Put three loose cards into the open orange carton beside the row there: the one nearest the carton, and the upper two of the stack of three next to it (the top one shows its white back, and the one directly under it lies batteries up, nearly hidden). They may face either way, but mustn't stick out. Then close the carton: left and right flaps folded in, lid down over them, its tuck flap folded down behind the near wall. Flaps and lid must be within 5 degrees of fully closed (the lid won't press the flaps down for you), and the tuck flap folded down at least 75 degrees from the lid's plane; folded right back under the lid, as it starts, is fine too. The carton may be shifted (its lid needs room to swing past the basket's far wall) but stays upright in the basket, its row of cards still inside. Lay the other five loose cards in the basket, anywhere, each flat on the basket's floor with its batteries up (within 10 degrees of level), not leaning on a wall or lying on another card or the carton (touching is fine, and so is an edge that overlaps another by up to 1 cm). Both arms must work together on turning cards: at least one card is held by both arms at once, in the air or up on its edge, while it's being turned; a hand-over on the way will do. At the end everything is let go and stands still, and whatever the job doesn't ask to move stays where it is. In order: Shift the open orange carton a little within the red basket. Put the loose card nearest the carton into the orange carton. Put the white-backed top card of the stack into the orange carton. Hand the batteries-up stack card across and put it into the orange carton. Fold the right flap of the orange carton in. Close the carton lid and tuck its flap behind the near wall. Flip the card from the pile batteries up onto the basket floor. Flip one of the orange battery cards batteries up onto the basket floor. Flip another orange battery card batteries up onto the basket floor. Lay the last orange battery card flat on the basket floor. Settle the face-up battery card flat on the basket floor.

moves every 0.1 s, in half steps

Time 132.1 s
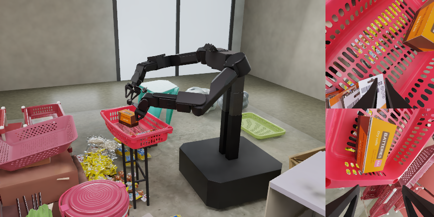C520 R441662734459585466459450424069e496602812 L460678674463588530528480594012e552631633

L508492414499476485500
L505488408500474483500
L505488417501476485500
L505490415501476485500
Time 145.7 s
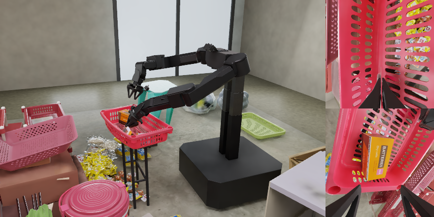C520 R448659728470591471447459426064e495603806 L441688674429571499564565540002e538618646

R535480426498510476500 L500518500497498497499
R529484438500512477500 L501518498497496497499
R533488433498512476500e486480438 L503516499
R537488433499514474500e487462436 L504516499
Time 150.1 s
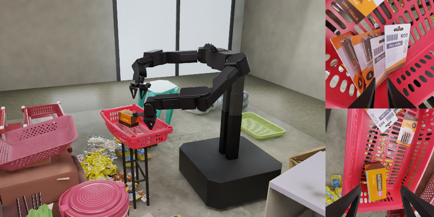C520 R458654710489596474430474434064e491590788 L483684655502597522514478596018e555617623

R503500497 L499496480
R503500497 L498496487
L500500489e495474496
L502498490e495474496
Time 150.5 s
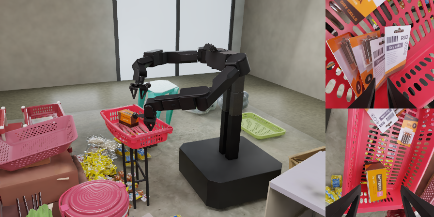C520 R458654710489596474430474434064e491590788 L483686656502597524513476596018e555617623

L499488478
L490478480
L492478480
L492478480
L492478482
L492478482
L492478482
L492478482
L492478482
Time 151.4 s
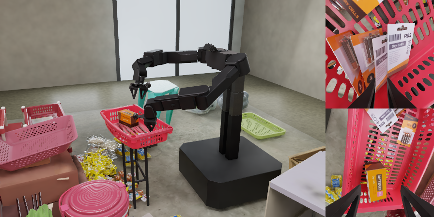C520 R458654710489596474430474434064e491590788 L483686655502597522513478597018e554615623

L495484485
L500494494
hold
hold
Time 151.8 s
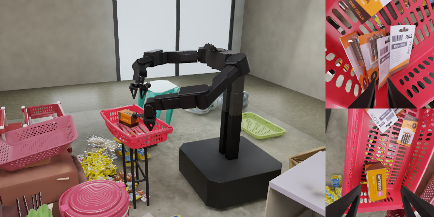C520 R458654710489596474430474434064e491590788 L482684653501598522512478597018e555614622

hold
L501514503505498498500
L501528504510498497500
L501540504508498496500
L503542514506498496500
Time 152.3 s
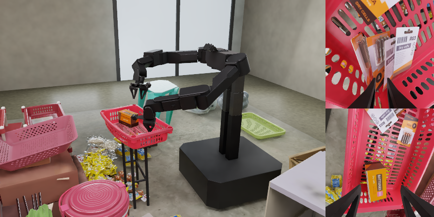C520 R458654710489596474430474434064e491590788 L482686650501597525510475596018e555615622

L507540528506500496500
L505532534506502496500e485506518
L504528531505502498500e484500515
L506528519497504497500
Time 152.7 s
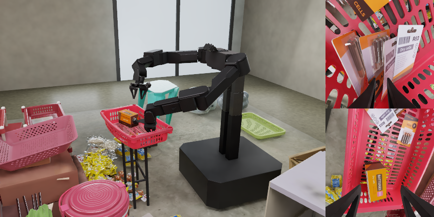C520 R458654710489596474430474434064e491590788 L483692653502596528508472596018e554616624

L497512520
L498516523
L499518525
L502518524
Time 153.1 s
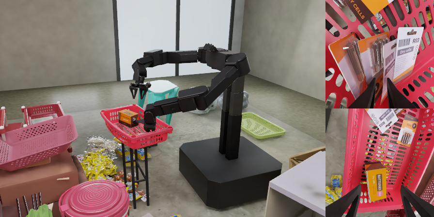C520 R458654710489596474430474434064e491590788 L482693653501596528508472596018e553617624

L503514522
L501514522
L503514522e487496512
L503514522e487496512
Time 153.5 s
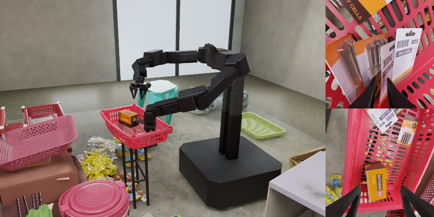C520 R458654710489596474430474434064e491590788 L482694654501596529508471595018e553616625

L505512517499506497500
L503510514
L503510514
L502510513
L502510513
L502510513
L502510513
L503510514
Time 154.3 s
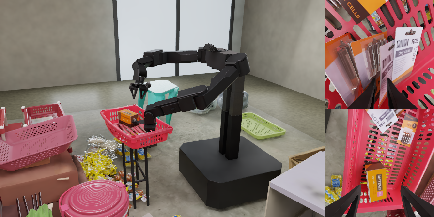C520 R458654710489596474430474434064e491590788 L482694655501596529509471595018e552616625

L502508511
L501502509
L499502508
L499502508
L499504508
L501504509
L501502509
L501502509
L501502509
L501502509
L501502509
L500502506
L498502506
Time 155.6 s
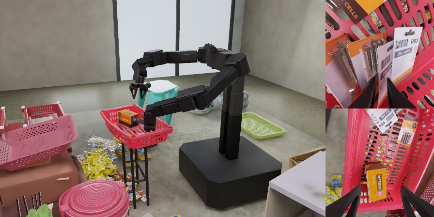C520 R458654710489596474430474434064e491590788 L482694656502596529509471595018e552616626

L499500504
hold
hold
hold
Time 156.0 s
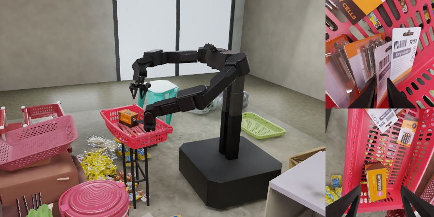C520 R458654710489596474430474434064e491590788 L482694656502596529510471595018e551616626

L503504499503500499482
L503506497505498498482
L503506497503496499492
L504508495501496498493
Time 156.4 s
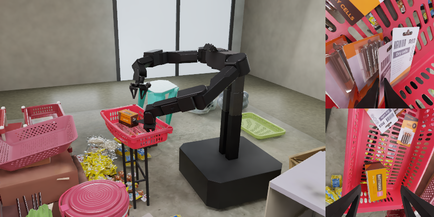C520 R458654710489596474430474434064e491590788 L482694656502595530511470595008e551616626

L506508496501496498493
L506508496
L506508496
L506508496
L506508496
L506508496
L506508496
L506508496
L506508496
L506508496
L506508496
L506508496
L506508496
L507500505
L508490513
